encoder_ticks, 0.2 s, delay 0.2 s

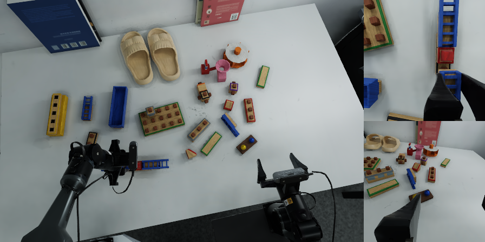R joints -1 0 2 -4 23 -1, 172 -310 122, 92 -7 -38, -3 -99 11, 100. L joints -14 92 -54 -18 55 94, 260 178 68, -3 -24 -97, -99 16 -1, 31. Camera 118 13 930, 29 -6 -96, -19 -98 0
2036,2050,2072,2003,2308,2035,100,1893,3099,1432,1848,2676,3116,31

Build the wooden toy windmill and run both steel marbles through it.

2036,2050,2072,2003,2308,2035,100,1886,3107,1443,1836,2663,3122,18
